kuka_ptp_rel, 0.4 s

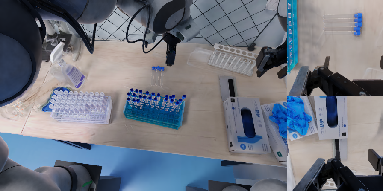R joints -31 -36 27 -146 16 113 -15, 373 -309 298, 0 0 -100, -1 100 0, 54. L joints -14 24 -19 -108 9 130 52, 535 -26 142, -1 0 -100, 100 1 -1, 88. Camera 73 -2 718, 42 10 -90, 12 -99 -6

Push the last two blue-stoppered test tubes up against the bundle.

L: PTP_REL {A1 0.05, A2 -0.08, A3 -0.01, A4 -0.13, A5 -0.01, A6 0.02, A7 0.02}
